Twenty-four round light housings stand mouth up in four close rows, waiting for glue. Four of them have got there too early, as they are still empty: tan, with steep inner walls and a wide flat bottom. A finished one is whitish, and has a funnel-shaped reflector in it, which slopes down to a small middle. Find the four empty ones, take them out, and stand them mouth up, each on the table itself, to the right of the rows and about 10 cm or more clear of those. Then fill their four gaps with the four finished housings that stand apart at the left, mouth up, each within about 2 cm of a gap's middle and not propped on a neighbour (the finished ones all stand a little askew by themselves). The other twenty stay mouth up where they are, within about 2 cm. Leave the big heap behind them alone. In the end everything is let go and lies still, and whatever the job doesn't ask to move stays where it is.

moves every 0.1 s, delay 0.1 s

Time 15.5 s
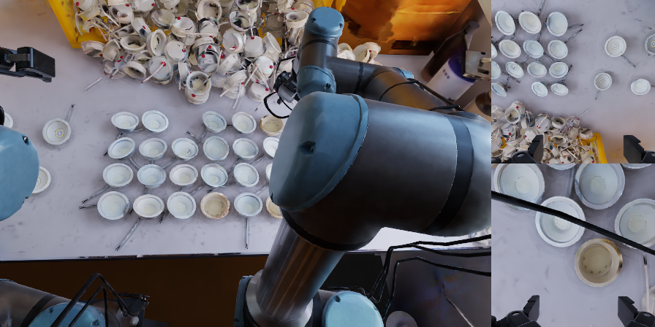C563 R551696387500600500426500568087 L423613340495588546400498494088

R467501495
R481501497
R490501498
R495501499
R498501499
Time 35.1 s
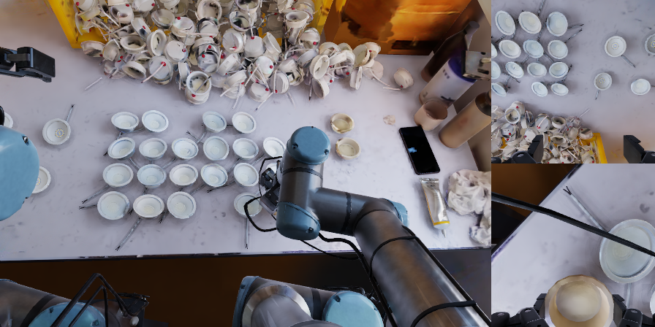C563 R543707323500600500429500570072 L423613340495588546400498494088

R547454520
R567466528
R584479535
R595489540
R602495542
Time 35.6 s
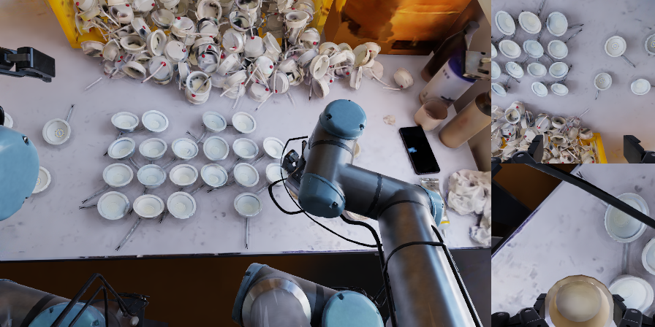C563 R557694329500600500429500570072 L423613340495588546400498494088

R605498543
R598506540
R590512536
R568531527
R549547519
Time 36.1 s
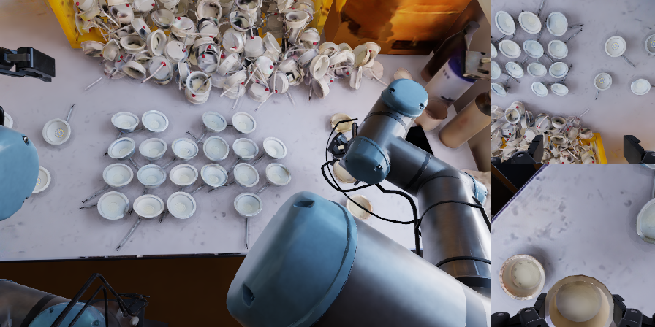C563 R586694342500600500429500570072 L423613340495588546400498494088

R530553512
R517553506
R508543502
R504533500
R501522500
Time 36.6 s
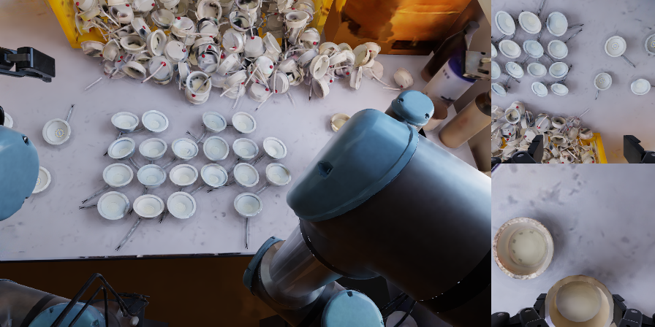C563 R596708346500600500429500570072 L423613340495588546400498494088

R500513499
R500507499500500500515
R500504499500500500515
R500502499500500500515
R500501500500500500515
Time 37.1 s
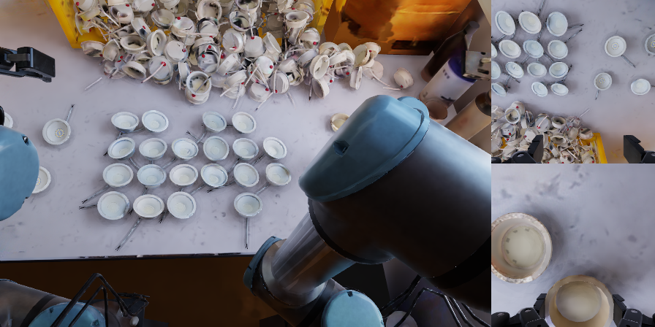C563 R596712346500600500429500570072 L423613340495588546400498494088

R500501500500500500515
hold
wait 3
R500493500 L498505500500499500500
R500487500 L495511499499498499500
R500467500 L489526498498495498500
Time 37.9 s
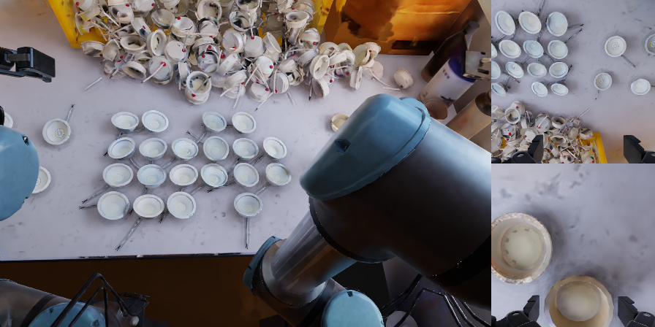C563 R596712346500600500429500570087 L423613340495588546400498494088

R500450501 L482540497496491497500
R495427500502497500500 L474560496493484495500
R489409499504494499500 L467577495490478494500
R477398497506489498500 L462589494487472492500
R466392495508486497500 L458597493485467490500
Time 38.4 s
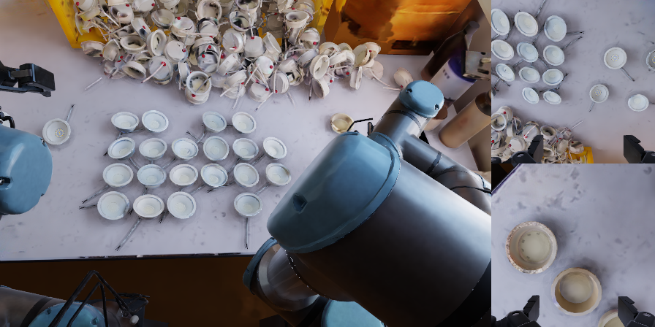C563 R596699346500600501428500569087 L418624340494590542401500485088

R456391493510482496500 L456601492483464489500
R449391492512480496500 L456603491482461488500
R445392491513477495500 L455604490482460488500
R443393491514475495500 L455605490482460488500
R442393491514474494500 L456604490483462489500
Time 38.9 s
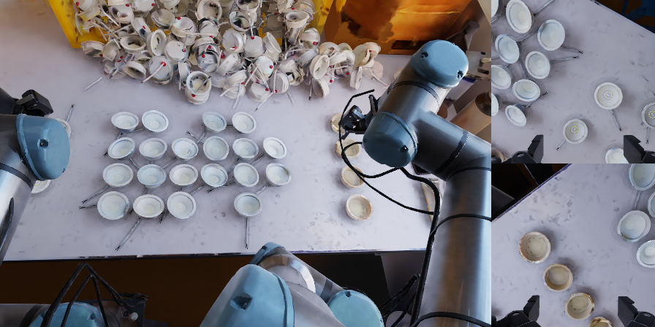C563 R583664344503599512416496554087 L404656338492597522415505447088

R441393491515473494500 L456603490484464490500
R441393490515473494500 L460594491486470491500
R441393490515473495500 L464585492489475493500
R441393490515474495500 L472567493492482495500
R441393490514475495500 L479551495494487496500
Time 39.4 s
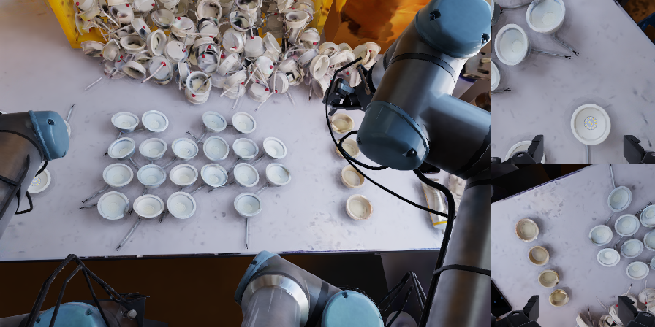C563 R566632342503596528404495528087 L391686336498600504439502421088

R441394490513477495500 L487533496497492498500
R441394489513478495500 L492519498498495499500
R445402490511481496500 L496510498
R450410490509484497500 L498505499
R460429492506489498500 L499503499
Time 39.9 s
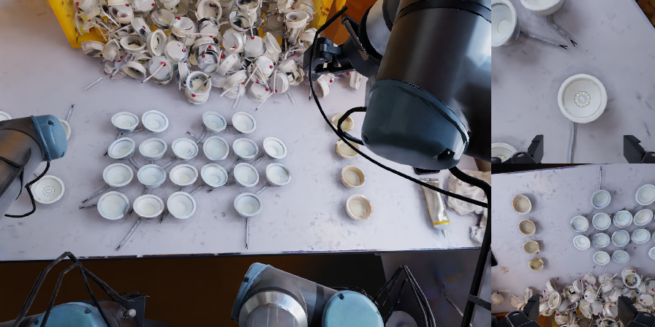C563 R550604340500592540400498506087 L387695335500600500446500416088

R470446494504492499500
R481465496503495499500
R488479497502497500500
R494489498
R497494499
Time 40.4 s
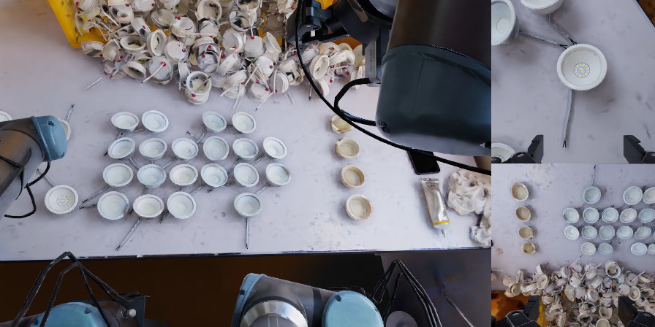C563 R540586338497589545400499496087 L387696334500600500447500415088

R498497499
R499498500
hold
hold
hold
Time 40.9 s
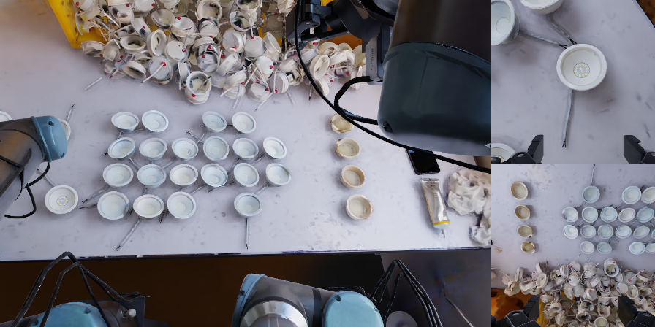C563 R540585338497589545400499495087 L387696334500600500447500415088

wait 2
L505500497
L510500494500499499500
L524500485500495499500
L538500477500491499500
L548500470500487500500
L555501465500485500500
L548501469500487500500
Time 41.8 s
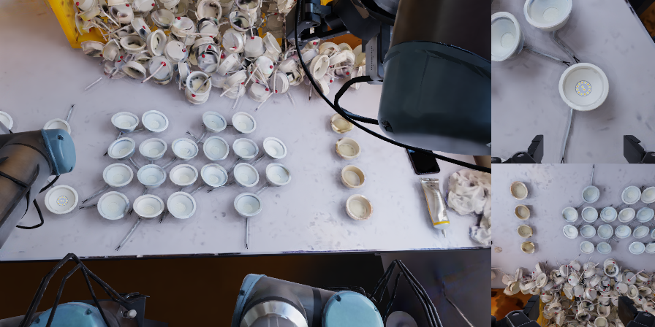C563 R540585338497589545400499495087 L395696330500600500452500412088

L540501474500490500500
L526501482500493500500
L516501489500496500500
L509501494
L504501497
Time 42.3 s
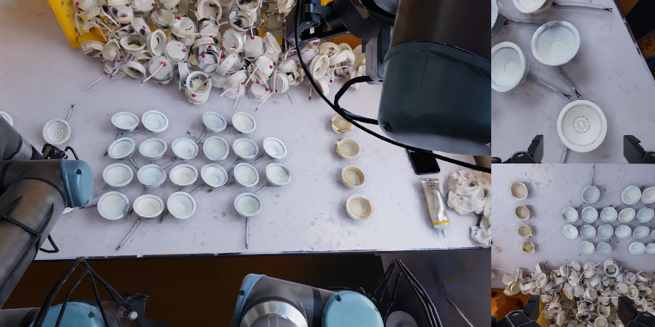C563 R540585338497589545400499495087 L406696323500600500461500408088

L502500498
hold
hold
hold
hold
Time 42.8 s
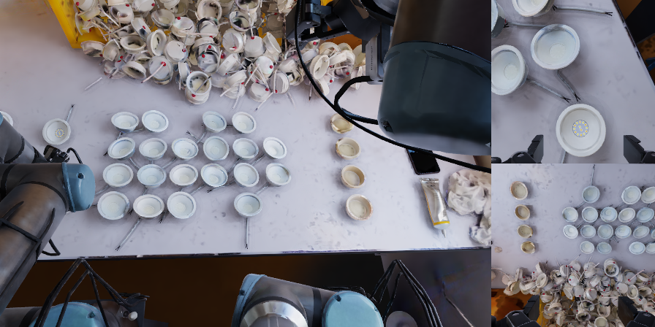C563 R540585338497589545400499495087 L407696322500600500462500407088

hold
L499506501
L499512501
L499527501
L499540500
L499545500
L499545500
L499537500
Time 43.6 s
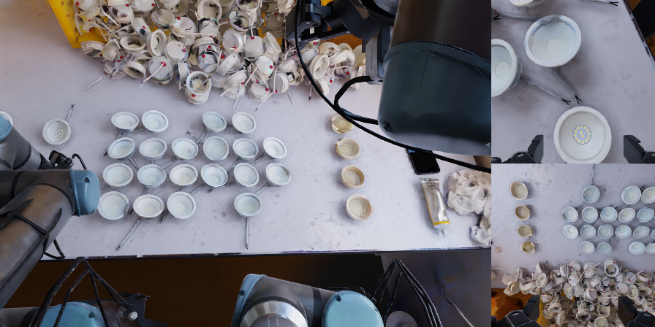C563 R540585338497589545400499495087 L407703322500600500462500408088

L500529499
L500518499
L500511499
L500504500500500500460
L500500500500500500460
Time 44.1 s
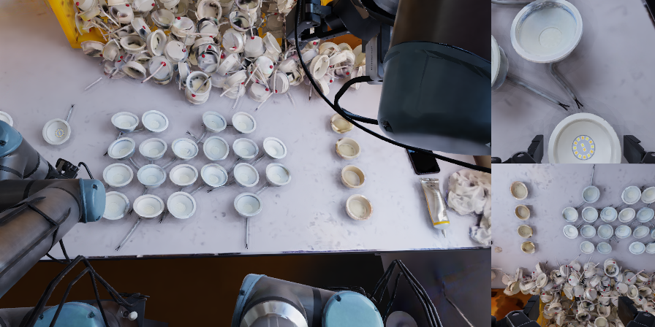C563 R540585338497589545400499495087 L406712322500600500462500408088

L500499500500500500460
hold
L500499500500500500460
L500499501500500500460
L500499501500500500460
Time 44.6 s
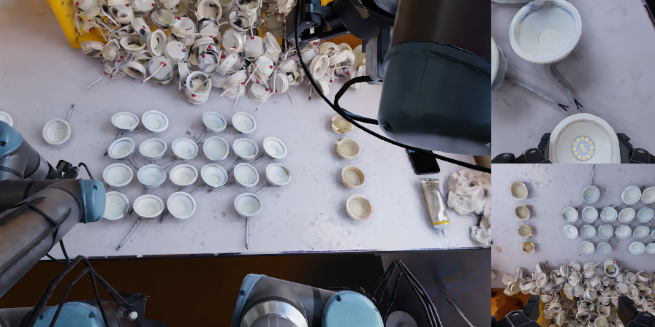C563 R540585338497589545400499495087 L406712322500600500462500408073

L500494501500500500460
L500488501
L500472500
L500457500
L509447500
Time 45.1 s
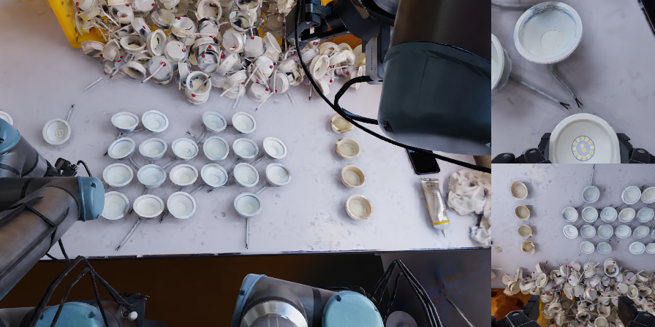C563 R540585338497589545400499495087 L406710322500600500462500408073

L518442499500501500490
L541454499500503500490
L561468498500505500490
L581482498500508500490
L595492498500510500490
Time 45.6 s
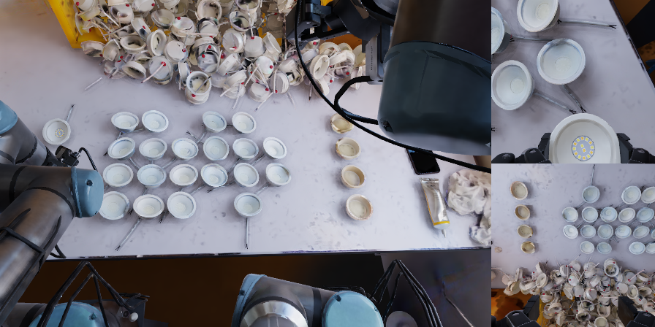C563 R540585338497589545400499495087 L415695322500600500460500408073

L604499497500511500490
L609502496500512500490
L611503496500513500490
L612504495500514500490
L613504495500514500490
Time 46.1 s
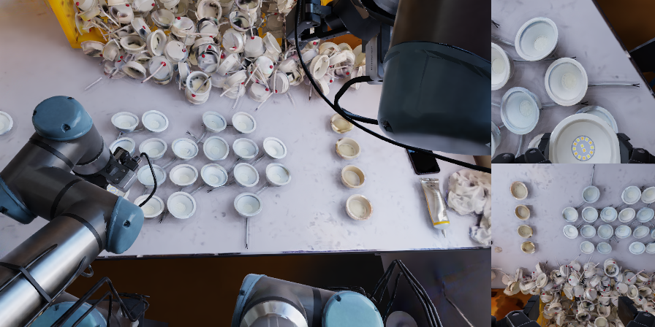C563 R540585338497589545400499495087 L446693322500600500449500414073

L613504496500514500490
L613504497500513500490
L612504497500513500490
L603504497500511500490
L593503497500509500490
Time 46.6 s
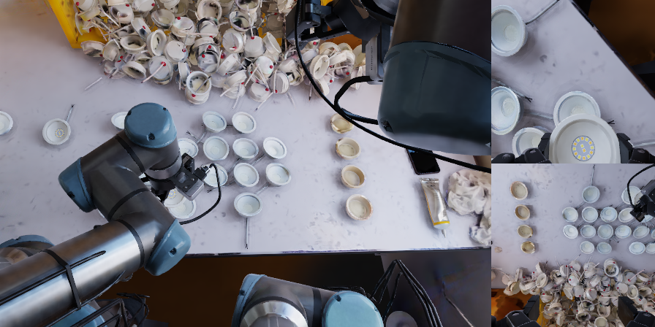C563 R540585338497589545400499495087 L479694322500600500438500422073

L573503497500506500490
L555502498500504500490
L536502498
L521502499
L511501499
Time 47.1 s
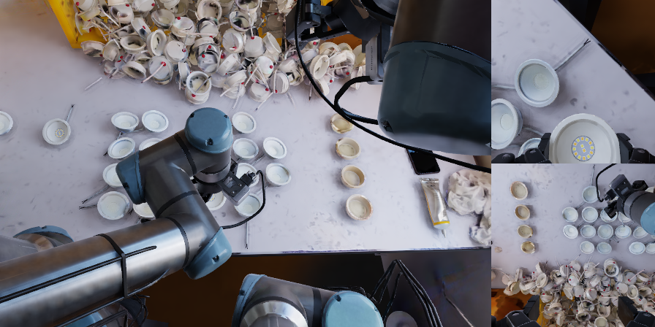C563 R540585338497589545400499495087 L500695321500600500433500426073

L506501500
L503501500
L502501500
hold
hold
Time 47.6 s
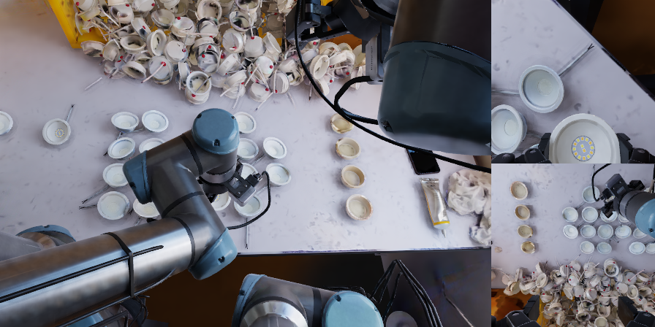C563 R540585338497589545400499495087 L502695321500600500432500426073

hold
L499506500
L498511501
L497526501
L497539501
L497544501
L497545501
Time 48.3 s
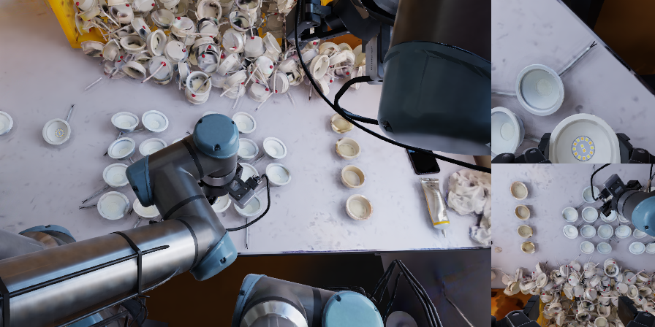C563 R540585338497589545400499495087 L502699321500600500432500426073

L497537500
L497529500
L498519500
L498512500
L498506500500500500516
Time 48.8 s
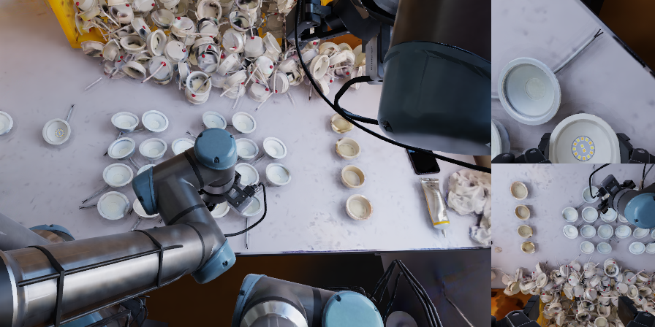C563 R540585338497589545400499495087 L502711321500600500432500426073

L498503500500500500516
L498501500500500500516
L498500500500500500516
L498500500500500501516
hold
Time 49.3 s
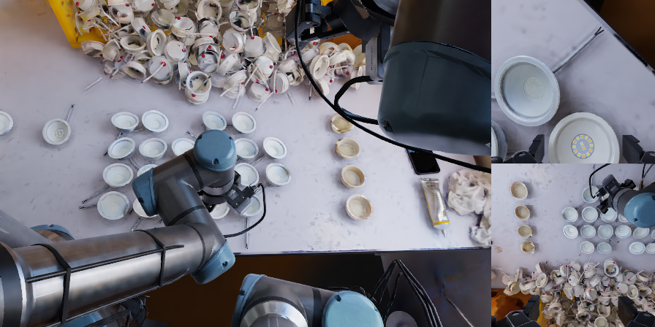C563 R540585338497589545400499495087 L502712321500600500432500426087

hold
hold
hold
hold
L502499500
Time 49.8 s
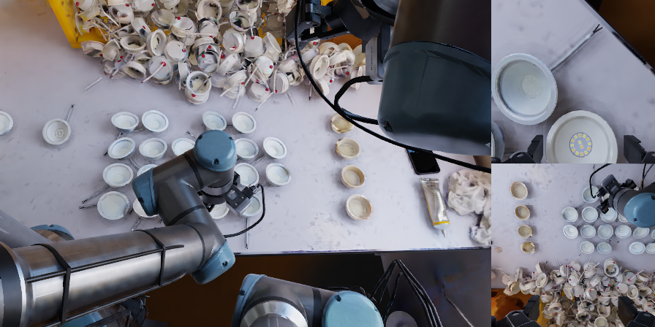C563 R540585338497589545400499495087 L501712321499600500432500426088

hold
hold
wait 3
L500494500
L500487500
L498470500
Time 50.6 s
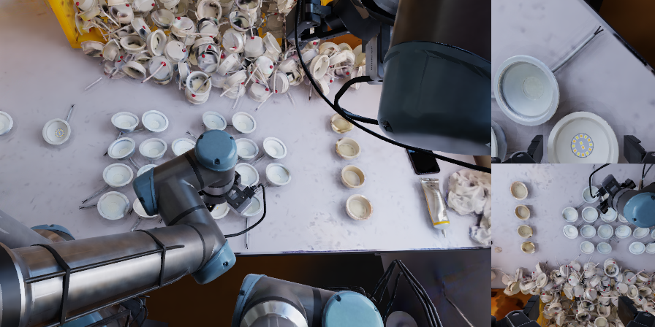C563 R540585338497589545400499495087 L501711321500600500432500426088

L496454500
L481450501
L465451502
L439464504500501500500
L417477505500502500500
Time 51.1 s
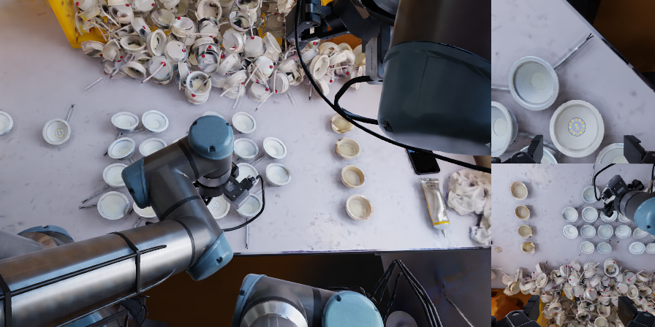C563 R540585338497589545400499495087 L498699322500600500432500426088

L400488505500503500500
L389495505500504500500
L384499505500504500500
L381501505500504500500
L380502505499504500500
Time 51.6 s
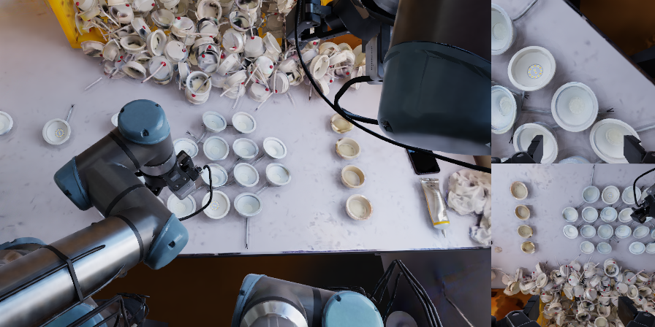C563 R540585338497589545400499495087 L469695324500600501430500429088

L380502504499504500500
L380502504499504500500
L380502503499505500500
L380501504500505500500
L380501505500505500500
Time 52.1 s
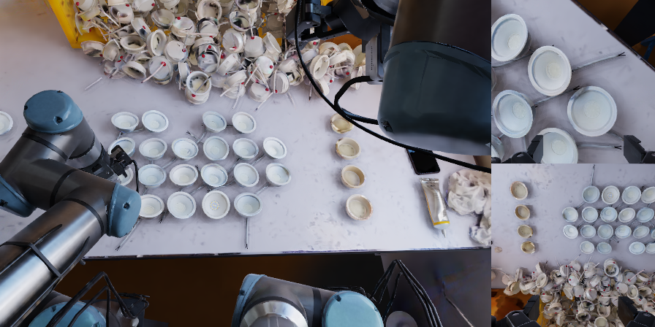C563 R540585338497589545400499495087 L433695326500600500427500432088

L379501505500505500500
L379501505500505500500
L379502505500504500500
L378502505500504500500
L379502505500504500500
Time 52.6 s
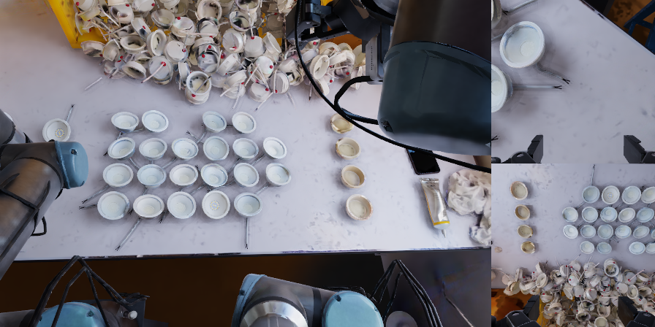C563 R540585338497589545400499495087 L398695329500600500423500436088

L379502505500504500500
L389502504500503500500
L398502503
L420502502
L439503501
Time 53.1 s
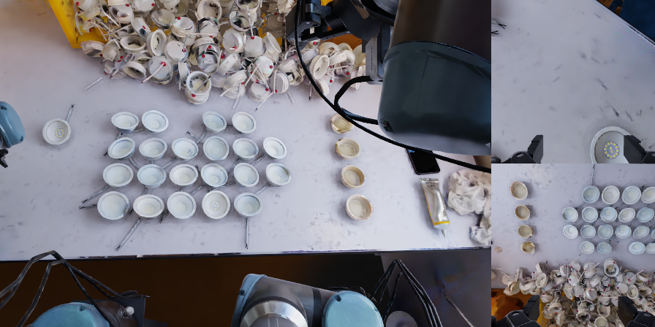C563 R540585338497589545400499495087 L364695331500600501421500438088

L460502500
L476502499
L487502499
L494502499
L497501499
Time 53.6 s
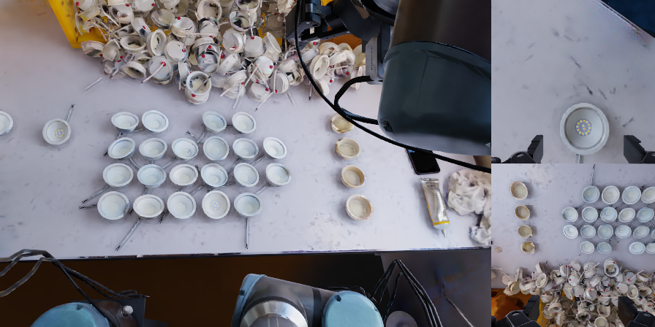C563 R540585338497589545400499495087 L351696331500600500421500439088

hold
hold
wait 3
L501506500
L500511499
L500527499
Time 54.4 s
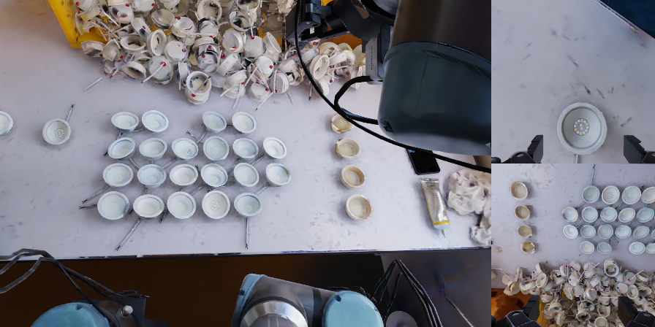C563 R540585338497589545400499495087 L351696331500600500421500439088

L499540499
L499545499
L499546499
L499538499
L500529499
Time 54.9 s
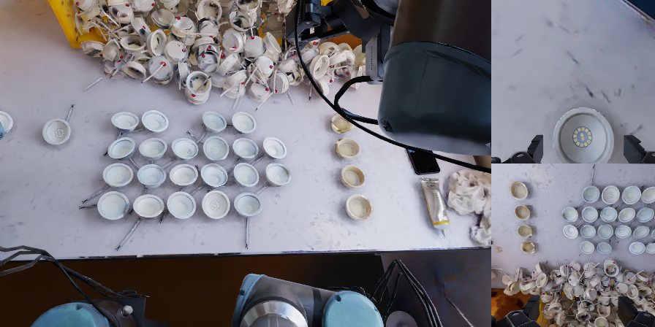C563 R540585338497589545400499495087 L351707331500600500421500439088

L500519499
L500511500
L500504500500501500460
L500500500500501500460
L500499500500501500460
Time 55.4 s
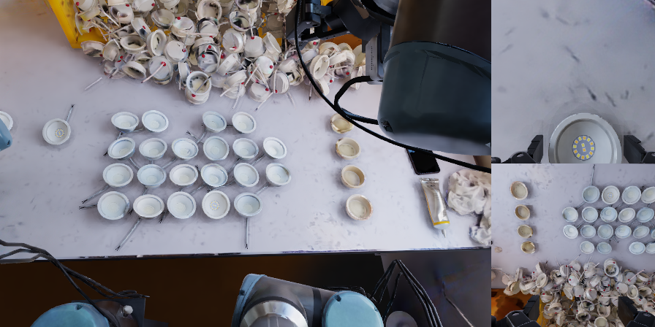C563 R540585338497589545400499495087 L351712331500600500421500439088

hold
L500499500500500500460
L499499500500500500460
L499499500500500500460
L499493500500500500460
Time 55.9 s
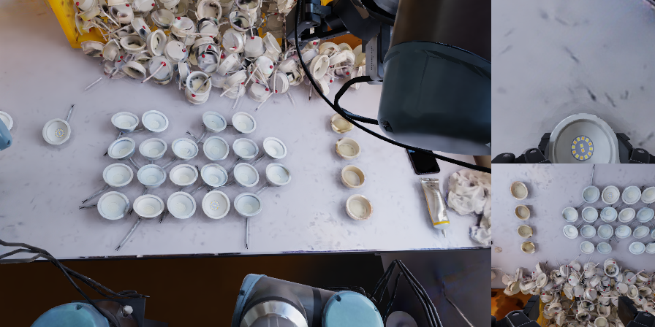C563 R540585338497589545400499495087 L351712330500600500421500439073

L499487500
L500469500
L500454500
L511445503
L521442506
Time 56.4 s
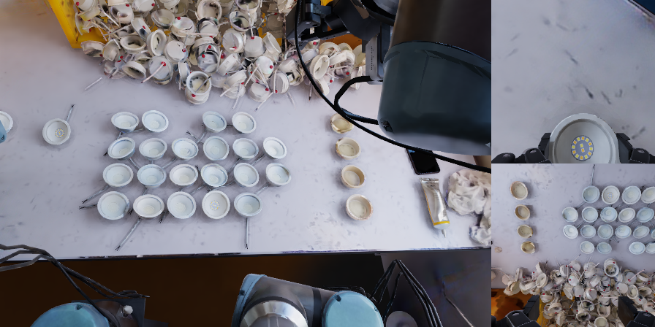C563 R540585338497589545400499495087 L350708330500600500421500439073

L545454513
L565468520500499500490
L584482525500498500490
L598492528
L606498529500497500490
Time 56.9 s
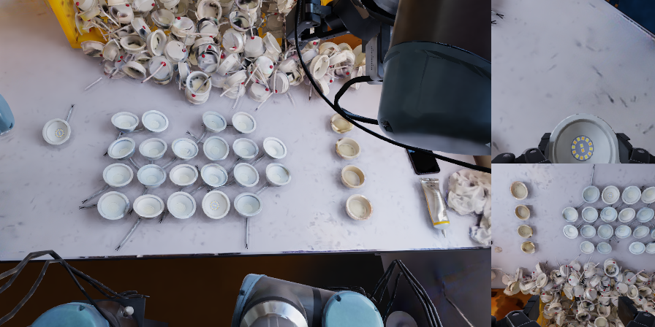C563 R540585338497589545400499495087 L364693335500600500421500439073

L610501530
L612502530500497500490
L612502531500497500490
L612502531500497500490
L613502531500497500490
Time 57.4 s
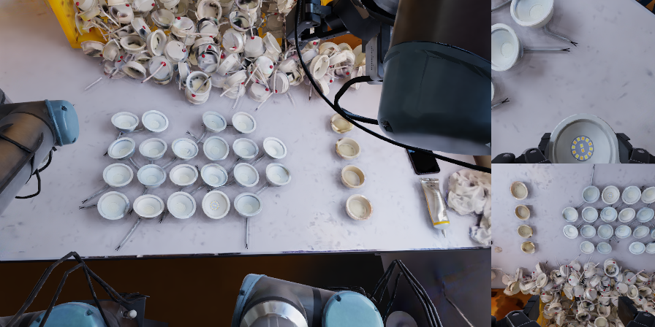C563 R540585338497589545400499495087 L397693345500600500423500436073

L613502531500496500490
L613502531500496500490
L613502531500496500490
L613503531500496500490
L614503531500496500490
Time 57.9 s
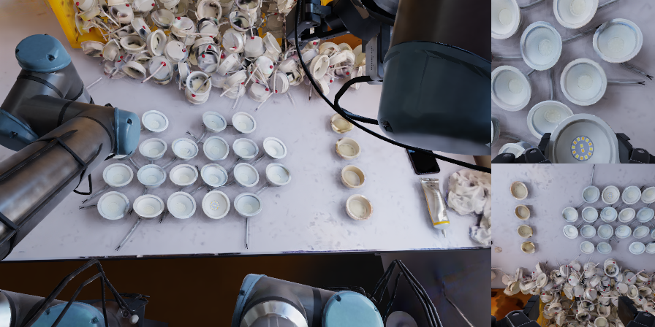C563 R540585338497589545400499495087 L430693354500600500425500434073

L614503531500497500490
L614502531500497500490
L614502532500497500490
L614503531500497500490
L614503531500496500490
